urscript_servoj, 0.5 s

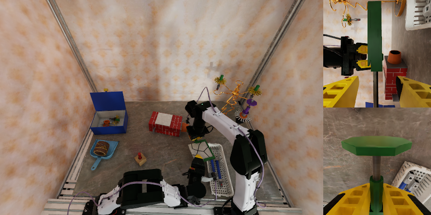R joints 25 114 100 -77 -1 9, 338 -141 129, -2 0 -100, 28 -96 -1, 14. L joints -79 128 61 64 -69 89, 216 -137 129, 97 -23 -1, -1 2 -100, 49. Camera -86 24 823, 69 3 -72, 4 -100 -1
servoj([0.4421, 1.9875, 1.7537, -1.3493, -0.0128, 0.1560]) # right
rq_move(217) # right
servoj([-1.3713, 2.2278, 1.0663, 1.1186, -1.1988, 1.5455]) # left
rq_move(119) # left

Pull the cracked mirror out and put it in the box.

servoj([0.4421, 1.9889, 1.7538, -1.3492, -0.0125, 0.1553]) # right
rq_move(255) # right
servoj([-1.3713, 2.2294, 1.0661, 1.1409, -1.1990, 1.5601]) # left
rq_move(255) # left
